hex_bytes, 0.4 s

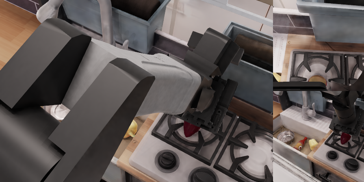R 115 588 353, 29 83 48, 87 -3 -49, 61. Camera 775, 0 81 58, 100 0 0

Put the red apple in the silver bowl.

8058007FF800800800359
